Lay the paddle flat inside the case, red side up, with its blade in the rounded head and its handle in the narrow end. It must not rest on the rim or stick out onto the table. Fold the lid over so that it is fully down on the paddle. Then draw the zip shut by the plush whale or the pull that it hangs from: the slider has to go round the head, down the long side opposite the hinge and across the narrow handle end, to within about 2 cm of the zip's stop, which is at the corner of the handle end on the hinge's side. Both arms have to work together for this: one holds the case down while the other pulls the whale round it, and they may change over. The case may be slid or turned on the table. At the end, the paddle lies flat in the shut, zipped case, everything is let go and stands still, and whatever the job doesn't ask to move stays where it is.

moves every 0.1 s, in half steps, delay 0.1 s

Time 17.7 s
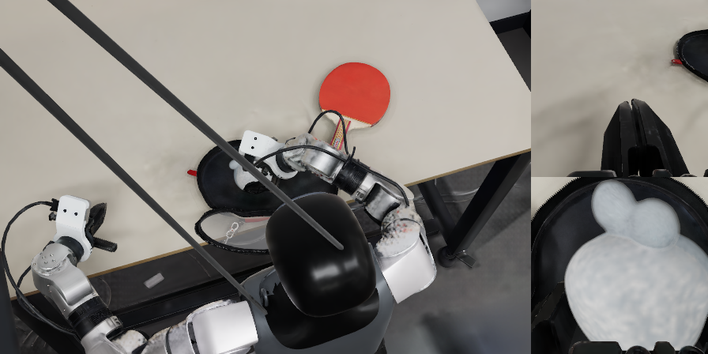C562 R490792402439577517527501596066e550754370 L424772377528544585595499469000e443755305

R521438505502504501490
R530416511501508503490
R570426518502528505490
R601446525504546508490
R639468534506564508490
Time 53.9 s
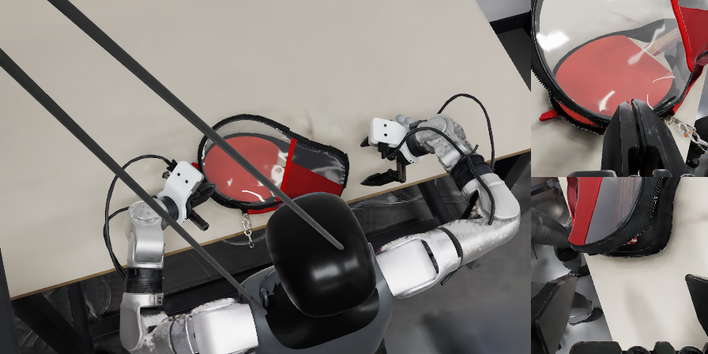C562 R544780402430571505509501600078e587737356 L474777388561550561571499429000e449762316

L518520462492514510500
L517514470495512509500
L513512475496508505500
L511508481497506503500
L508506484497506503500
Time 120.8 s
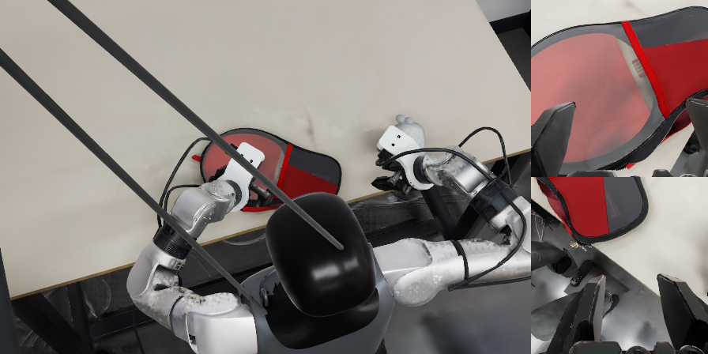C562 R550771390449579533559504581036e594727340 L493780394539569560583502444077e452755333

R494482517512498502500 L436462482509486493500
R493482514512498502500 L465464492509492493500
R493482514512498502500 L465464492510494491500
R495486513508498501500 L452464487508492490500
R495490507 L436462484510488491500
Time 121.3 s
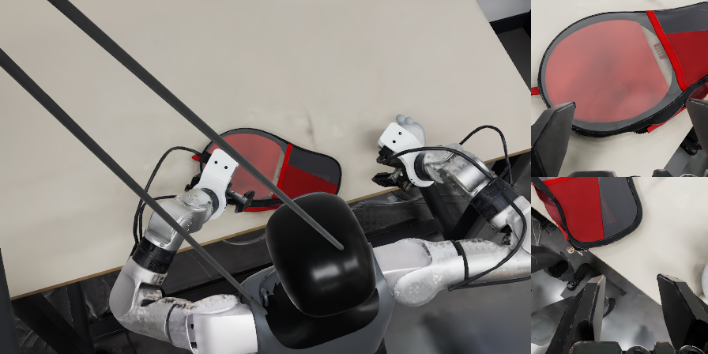C562 R550769392448578536559502581036e594727340 L481777390535568564587502451077e446753325

R498494506 L464460494512492491500
L467462497512492491500
L467466497511492493500
L462470495508492494500
L471468498511494493500
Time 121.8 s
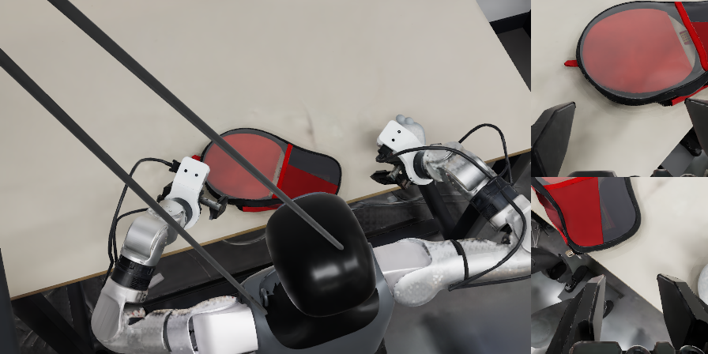C562 R549768393448577537558501581036e594726340 L469774385530567567591501458077e441750316

L477470500509496493500
L482472502508496494500e498500487
L485472505510496495500e501502492
L482478504508496496500
L480478503509496499500
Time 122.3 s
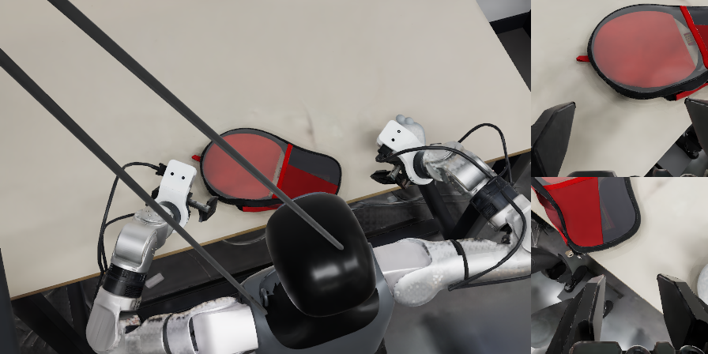C562 R549768393448577537558501581036e594726340 L465772383531566569592499460077e440749313

L479478505509494499500
L479478505510494497500
L485478507510496497500
L488480509509498499500
L492482510509498499500
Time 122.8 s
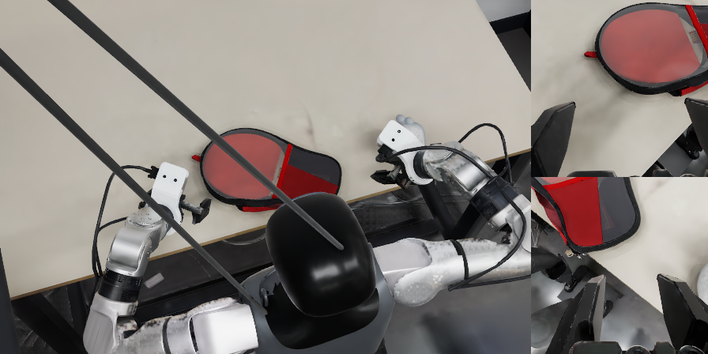C562 R549768393448577537558501581036e594726340 L463771382530565570592499461077e439748310

L495482509507498498500
L495484509507498498500
L495484509507498498500
L497484508507498498500
L498490506
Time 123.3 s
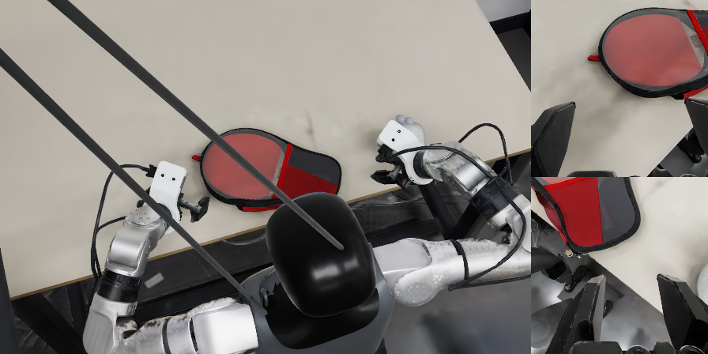C562 R549768393448577537558501581036e594726340 L462770383530564571592499462077e439748310

L499496502
hold
hold
hold
hold
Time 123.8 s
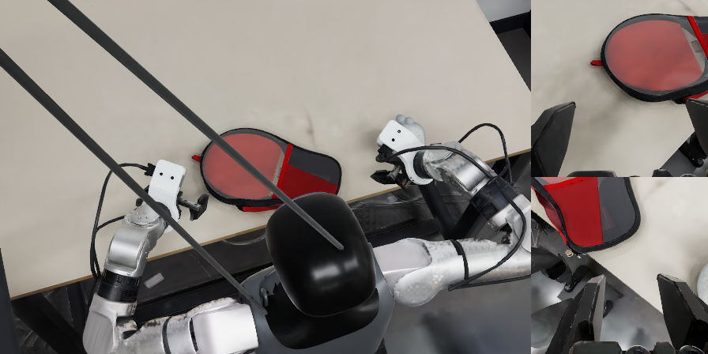C562 R549768393448577537558501581036e594726340 L462769384530562572593500462077e439748310

hold
hold
hold
hold
hold
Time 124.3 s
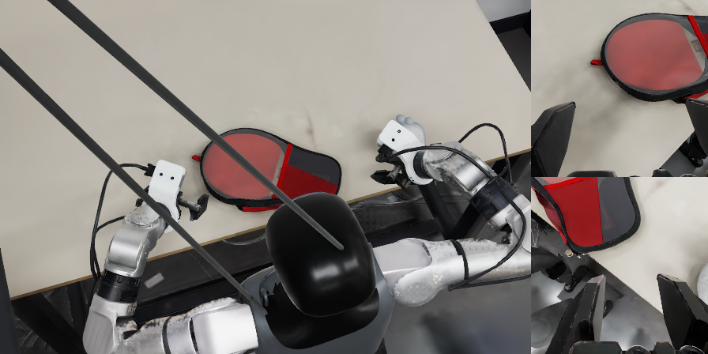C562 R549768393448577537558501581036e594726340 L462769384529563572593500463077e439748310

hold
hold
hold
hold
hold
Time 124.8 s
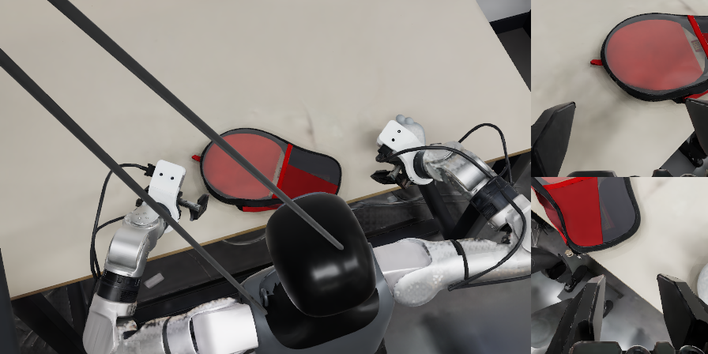C562 R549768393448577537558501581036e594726340 L462769384529563572593500462077e439748310

done
